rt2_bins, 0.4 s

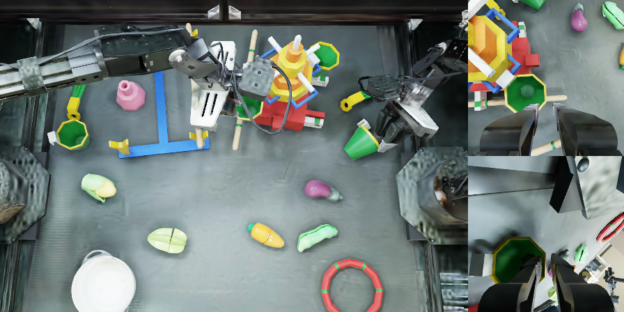R 102 -330 50, -57 42 -70, -82 -25 52, 9. L 137 -25 173, -8 -41 -91, -97 23 -3, 14. Camera -151 -21 908, 26 0 -97, 0 -100 0

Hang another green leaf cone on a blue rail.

0 128 128 135 128 128 128 255 128 128 126 128 128 128 199
